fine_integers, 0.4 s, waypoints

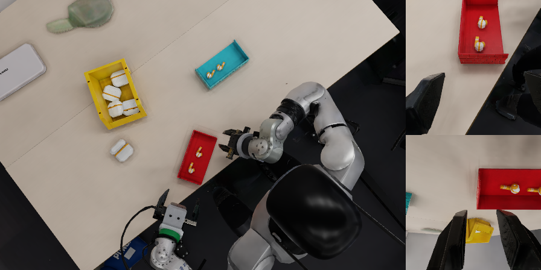R 213 2 76, 50 27 -82, -48 88 0, 31. L 172 193 61, 39 -71 -59, -88 -48 0, 82. Camera 225 67 952, 4 -4 -100, -68 -74 0
21274,180,7607,-6307,24735,1997,3063,17163,19318,6148,21121,-12484,10683,8180

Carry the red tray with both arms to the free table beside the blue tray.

23652,1461,2713,-6296,24694,2044,2990,18685,15550,3021,21105,-12475,10730,8180
